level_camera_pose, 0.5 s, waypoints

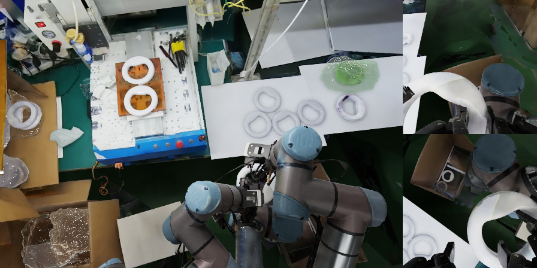R 213 848 136, 0 100 0, -73 0 -68, 60. L 180 893 32, 59 81 0, 0 1 -100, 28. Camera 1220, 0 96 28, 100 0 0
R553712284500600500427500432060 L545723258559581500500501400028

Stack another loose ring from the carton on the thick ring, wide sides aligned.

L545722258559581500498501400000
